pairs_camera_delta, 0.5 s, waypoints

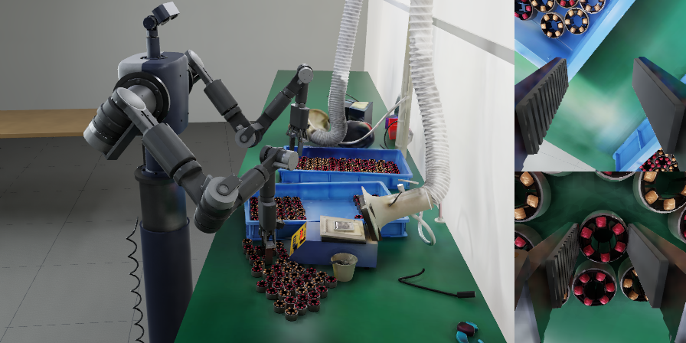R 31 266 1737, 0 94 35, 23 34 -91, 35. L 158 -83 2299, -7 93 37, 54 35 -76, 45. Camera 869, 0 -94 -34

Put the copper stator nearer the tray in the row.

R: position x=+2 y=-24 z=-11 grip=+15 | L: position x=+0 y=+0 z=+0 grip=+2
